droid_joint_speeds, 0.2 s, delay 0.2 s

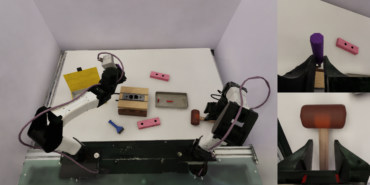R joints -30 87 56 -64 2 72, 198 -391 67, -9 2 -100, 97 -21 -9, 45. L joints -36 83 55 9 -26 -34, 395 88 216, 94 -14 -30, -1 -92 40, 15. Camera -177 -4 944, 52 0 -85, -1 -100 0

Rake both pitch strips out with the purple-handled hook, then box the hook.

[0.00, 0.00, 0.00, 0.00, 0.00, 0.00, 0.50, 0.43, 0.20, 0.58, -1.02, 0.50, 1.01, 1.00]
